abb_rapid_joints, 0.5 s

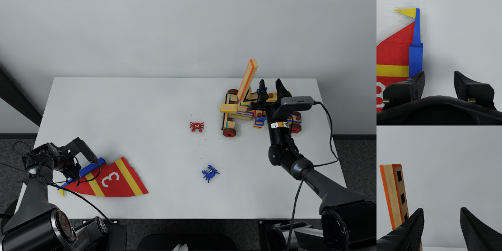R joints 11 85 -34 10 -54 -6, 424 -245 282, 99 7 12, 7 -100 -2, 44. L joints 29 77 -38 -5 40 80, 225 411 83, 22 13 -97, 71 66 25, 45. Camera -4 14 884, 42 -1 -91, 1 -100 1
T_ROB_R: MoveAbsJ [11.4,85.3,-34.4,10.2,-54.4,-6.5], vmax, fine, tool0;
T_ROB_R: g_MoveTo 44.1;
T_ROB_L: MoveAbsJ [29.3,76.9,-37.5,-5.2,39.8,79.6], vmax, fine, tool0;
T_ROB_L: g_MoveTo 45.4;

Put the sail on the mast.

T_ROB_R: MoveAbsJ [11.1,85.6,-34.4,10.1,-53.0,-6.5], vmax, fine, tool0;
T_ROB_R: g_MoveTo 44.2;
T_ROB_L: MoveAbsJ [38.5,76.6,-37.1,-16.1,49.8,101.7], vmax, fine, tool0;
T_ROB_L: g_MoveTo 44.2;
